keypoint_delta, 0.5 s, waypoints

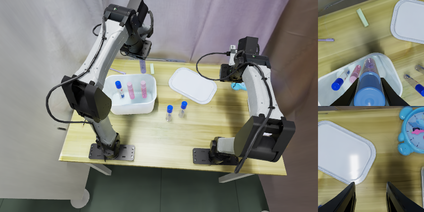R 307 637 486, 4 88 48, 100 0 -9, 41. L -64 559 523, 14 94 30, 93 -3 -36, 25. Camera 833, 1 88 47, 100 -2 0

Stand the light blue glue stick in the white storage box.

R500500500495500500504500500 L458552411454503522468500486
